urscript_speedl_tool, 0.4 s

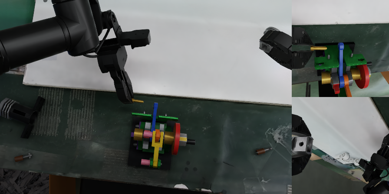R 277 610 238, -54 53 66, -49 -83 26, 40. L -53 841 155, 24 74 -63, -15 -61 -78, 11. Camera 893, 0 98 19, 100 0 0

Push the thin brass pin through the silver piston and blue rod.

speedl(in_tool([0.099, -0.003, 0.110, -0.18, 0.24, -0.17]), a=5) # right
rq_move(255) # right
speedl(in_tool([0.014, 0.001, 0.034, -0.17, 0.02, -0.18]), a=5) # left
rq_move(255) # left
